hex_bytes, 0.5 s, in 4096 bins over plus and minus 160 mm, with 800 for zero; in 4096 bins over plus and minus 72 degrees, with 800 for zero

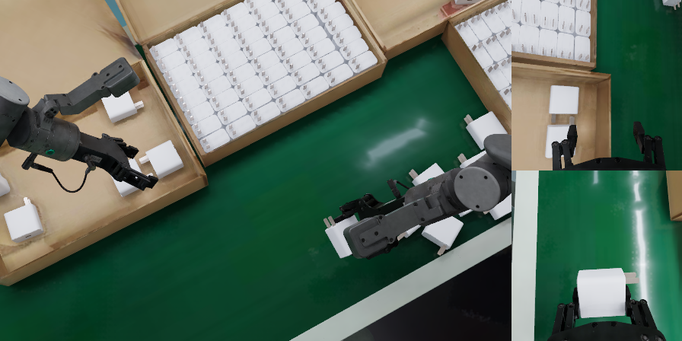R 150 973 200, -56 82 -11, -48 -22 85, 49. L -186 962 306, 60 80 0, 51 -38 -77, 70. Camera 1097, 0 96 30, 100 0 0

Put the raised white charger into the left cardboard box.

A33B4F835640B0283DEECA02B348465C4A3A669006
